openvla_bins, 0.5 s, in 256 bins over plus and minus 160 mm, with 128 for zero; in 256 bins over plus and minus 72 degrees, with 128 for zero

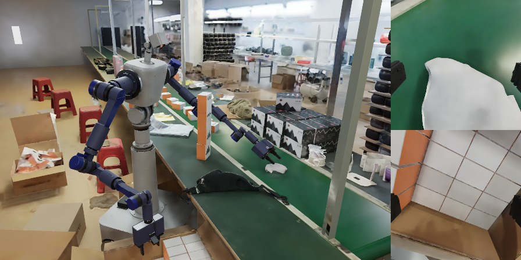R -213 556 1389, 1 94 33, -72 24 -65, 81. L 501 186 1834, 67 66 -34, -63 27 -73, 82. Camera 1333, 0 -94 -34

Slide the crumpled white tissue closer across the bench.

128 128 128 128 128 128 255 126 139 128 129 128 130 254
